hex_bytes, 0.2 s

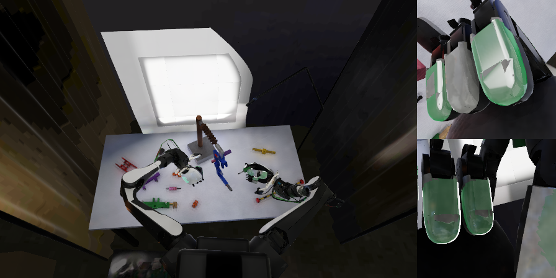R 201 1112 565, -54 -79 29, 39 -54 -75, 17, tips 45 98 72, 49 55 76, 24 79 11, 36 79 -5, 51 78 -21. L -87 1240 624, -12 88 46, 63 42 -65, 13, tips 21 -95 66, 22 -53 68, 16 -78 7, 32 -76 -5, 50 -74 -17. Camera 1306, 0 83 56, 100 0 0

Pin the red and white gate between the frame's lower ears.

800800800800800800FFF80080080080080080080080080080080080080080080080E81D7CB8DC8FD946FFF800800800800800800800800800800800800800800800
